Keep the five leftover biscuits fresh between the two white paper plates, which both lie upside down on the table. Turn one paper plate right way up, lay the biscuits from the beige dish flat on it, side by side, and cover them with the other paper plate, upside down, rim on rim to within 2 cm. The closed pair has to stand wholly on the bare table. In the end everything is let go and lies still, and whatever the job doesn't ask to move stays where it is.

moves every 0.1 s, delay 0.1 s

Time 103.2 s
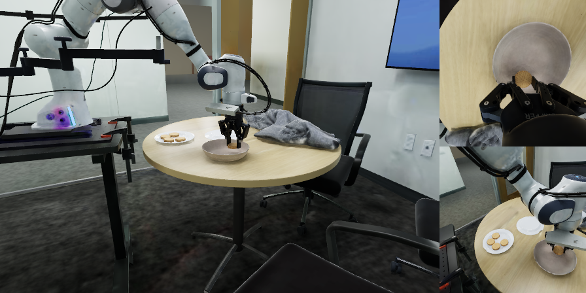C520 R513591512501600499421502561046e419455515

R473477522501482502490
R467489527501482503490
R465495529501482502490
R467498530501482501490
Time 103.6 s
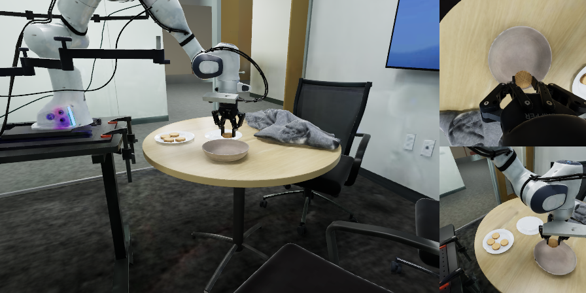C520 R507584519500600499411501545046e414446516

R466498532501482500490
R465498533501482500490
R467497531501482500490
R467498531501482500490
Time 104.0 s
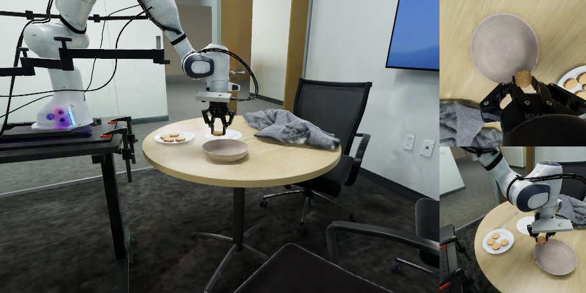C520 R496585528499600499404499528046e411441517

R467500532501481499490
R470501530501482499490
R470503531501482499490
R470503532500482499490
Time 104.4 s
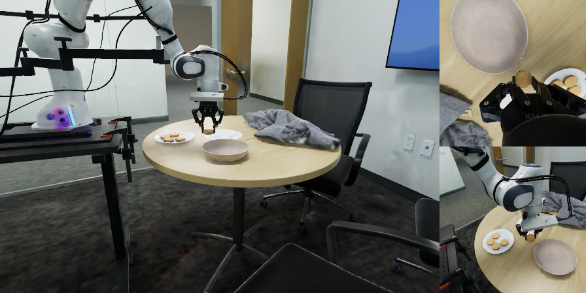C520 R486586537499600500401499511046e408437519

R472503531500483499490
R472503533500482499490
R472503533500481499490
R474503531500482499490
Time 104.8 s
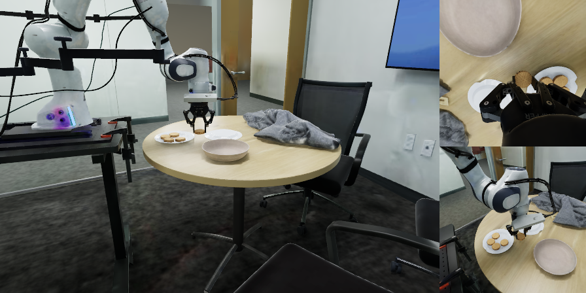C520 R476589546499600500400499493046e407435521

R474503532500482499490
R475503531500482499490
R477503530500483499490
R486501522500488499490
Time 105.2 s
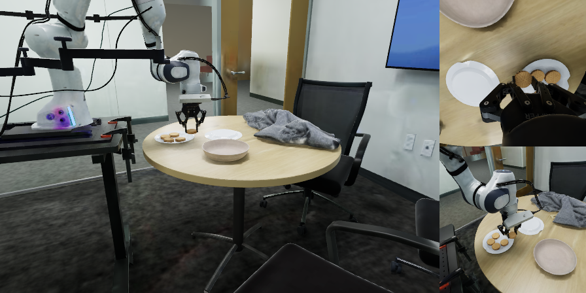C520 R465591555499600500403499475046e406434525

R490501518500489499490
R494501515500490499490
R496502513500491499490
R497502513500492499490
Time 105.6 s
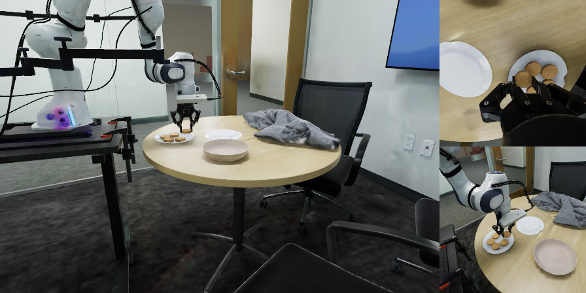C520 R459592561499600500406499465046e406434527

R499502511500493499490
R501502510500494498490
R502502509500495498490
R502503508500495498490
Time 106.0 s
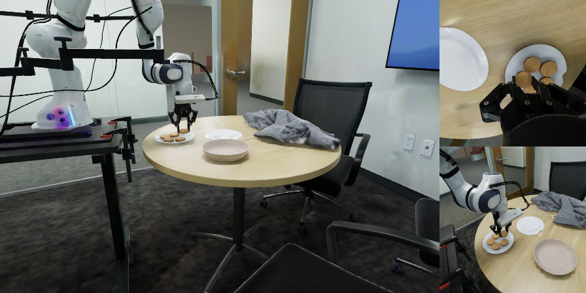C520 R456593564498600500409499459046e406434528

R503503508499496499490
R504503507499497499490
R507502505
R508501503
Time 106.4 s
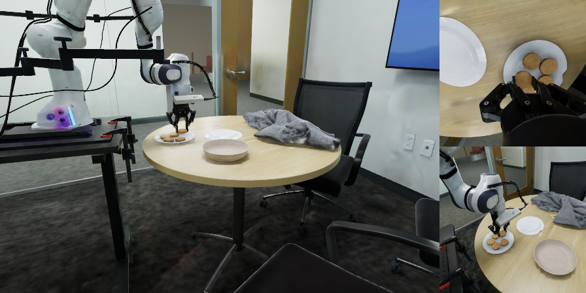C520 R454594566499600500411499455046e406434529

R509501502
R510501501
R510501501
R510501501
R510501502
R509501502
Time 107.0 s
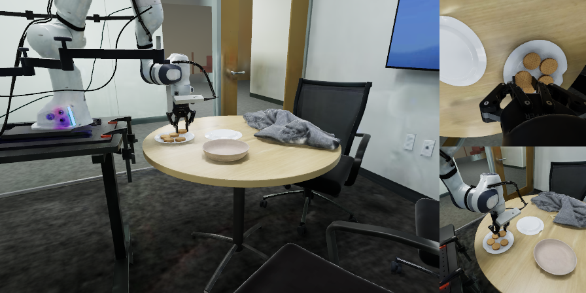C520 R454594566499600500411499455046e406434530

R506501502
R503502501
R501503501
R499503500
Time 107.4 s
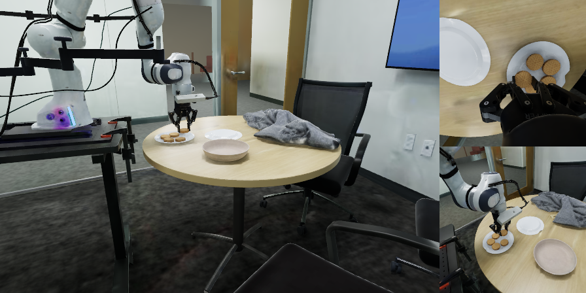C520 R456593566500600500411500454046e406434531

R499503500
R499502500
hold
hold
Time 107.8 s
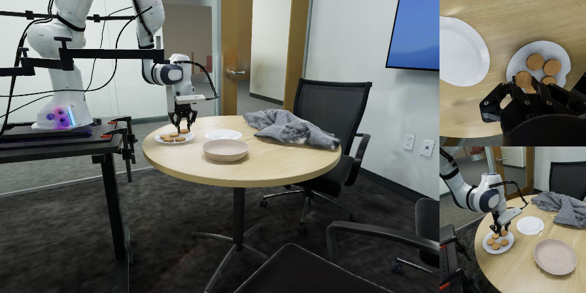C520 R456594566500600500411500455046e407435531

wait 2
R502504501
R504509502
R502512501
R500515501
R497511501
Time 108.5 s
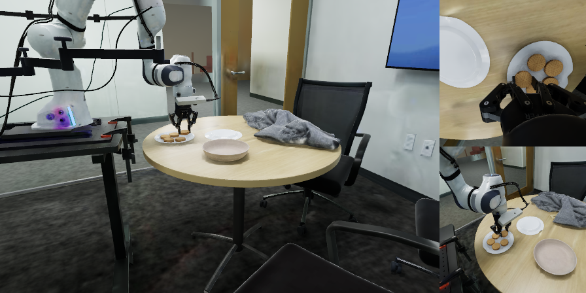C520 R457596566499600499411499455046e408436531

R497507501
R498503501501500499514
R500501501501500499510
R500500501501500499510
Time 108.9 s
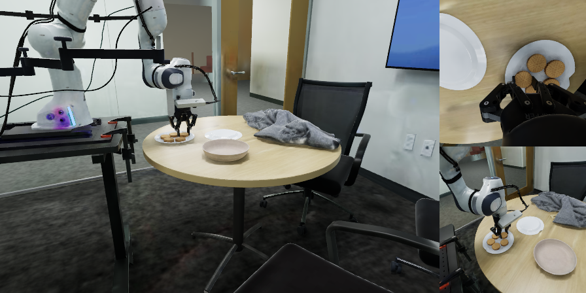C520 R456598566499600499411498455049e409437532

hold
R500500502
hold
R498500501
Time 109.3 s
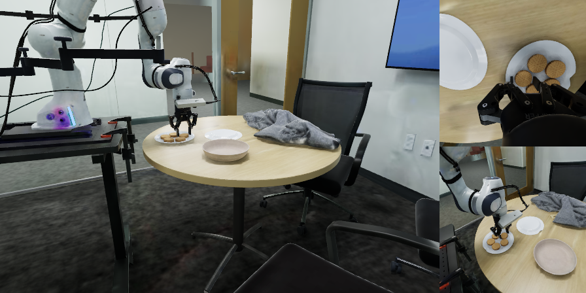C520 R456598566499600500411499455056e409437532

R498500501
R498500500
R498500500
hold
R497492499
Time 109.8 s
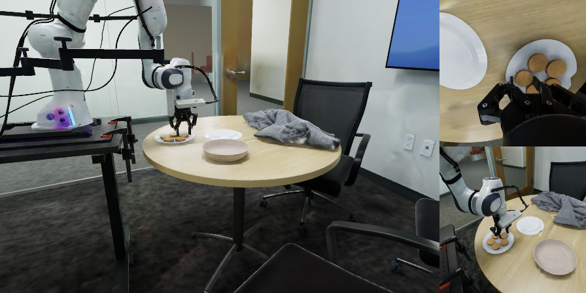C520 R456598566500600500411500455056e409438532

R495485498
R500472499500500500474
R505459500500500500474
R510450500500500500476
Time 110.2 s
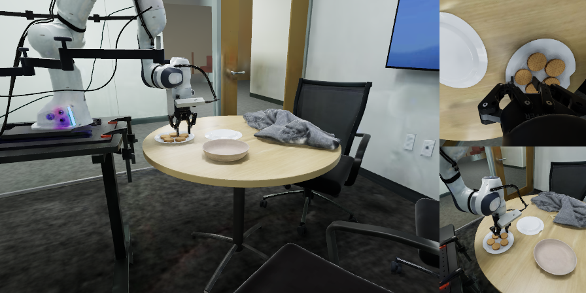C520 R456596567500600501411500455048e408436531

R512446497499499501487
R507458495
R500472494
R495486494499499502500
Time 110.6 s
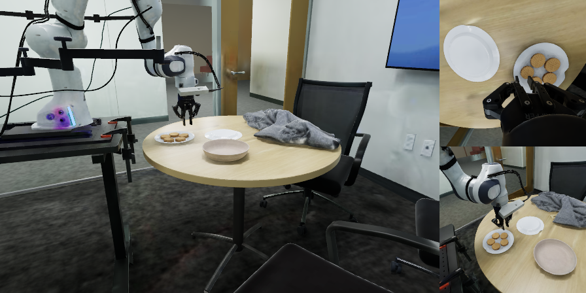C520 R461584568502600501410502456030e402430528

R492493495499499503500
R493495496500499503500
R495495496
R497494496
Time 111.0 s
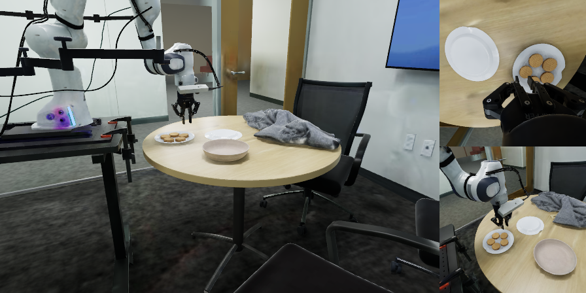C520 R460583568501600500410501456030e400428528

R498495497
R499496499
R499498500
hold
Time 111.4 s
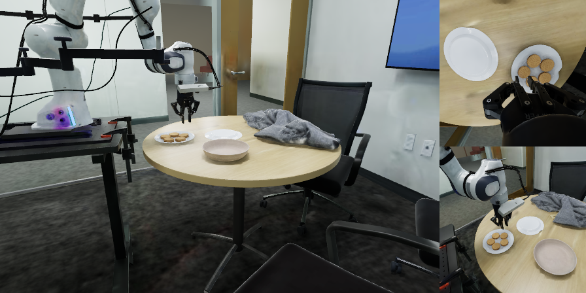C520 R460582567500600500411500455030e399428527

hold
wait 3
R506501499e503502501
R519502496499502500500e507506503
R538504490499503501500e514512507
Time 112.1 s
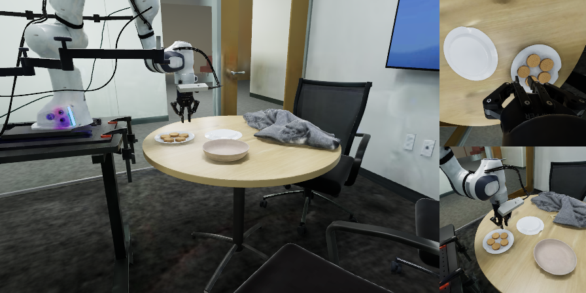C520 R460581567500600500411500455030e399428527

R559506485498504501500e522520512
R576510483498505501500e530529519
R585513485498505502500e537537524
R589515487499504502500e540543529
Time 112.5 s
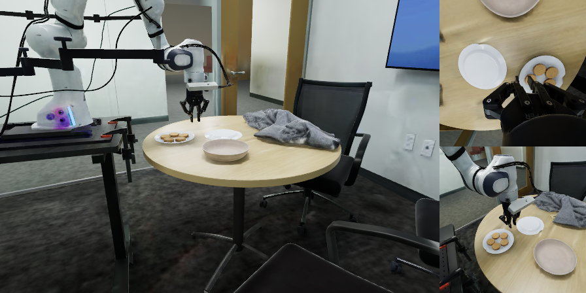C520 R474579561499600499408499460030e402430530

R589514491e539546533
R585512496500499500500e536547535
R577509501e531545534
R564507505499497498500e525540531
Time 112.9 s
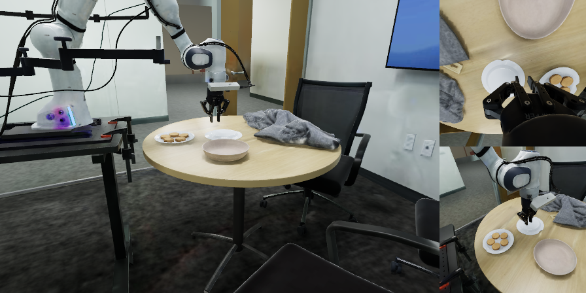C520 R496579558498600501407499463030e409438537

R548508505499497499500e519533524
R531510503498497499500e514525517
R519511500498498500500
R512512498
